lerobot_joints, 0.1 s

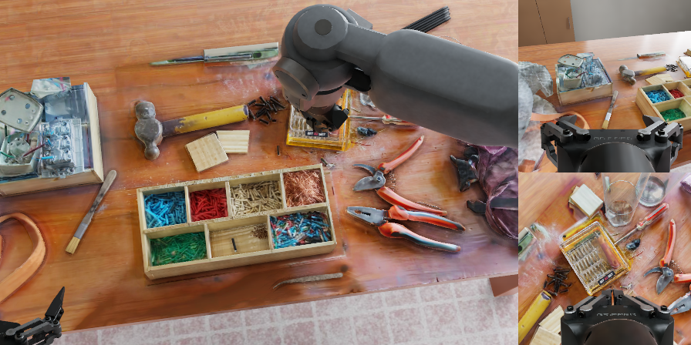R joints 5 63 -55 87 157 16 88, 510 -103 87, 9 -10 -99, -74 -67 0, 4. L joints 129 -72 -73 -136 -29 30 30, 304 335 159, 79 -22 -57, -26 -96 1, 102. Camera 107 45 986, 35 -5 -93, -13 -99 0
{"right_j1.pos": 4.7, "right_j2.pos": 63.4, "right_j3.pos": -55.3, "right_j4.pos": 86.5, "right_j5.pos": 156.7, "right_j6.pos": 15.8, "right_j7.pos": 87.5, "right_grip.pos": 4, "left_j1.pos": 128.5, "left_j2.pos": -71.9, "left_j3.pos": -73.4, "left_j4.pos": -136.2, "left_j5.pos": -28.7, "left_j6.pos": 30.2, "left_j7.pos": 30.2, "left_grip.pos": 100}

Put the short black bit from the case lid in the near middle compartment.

{"right_j1.pos": 4.6, "right_j2.pos": 64.2, "right_j3.pos": -57.9, "right_j4.pos": 94.8, "right_j5.pos": 155.7, "right_j6.pos": 14.4, "right_j7.pos": 87.5, "right_grip.pos": 0, "left_j1.pos": 128.5, "left_j2.pos": -71.9, "left_j3.pos": -73.4, "left_j4.pos": -136.2, "left_j5.pos": -28.7, "left_j6.pos": 30.2, "left_j7.pos": 30.2, "left_grip.pos": 100}
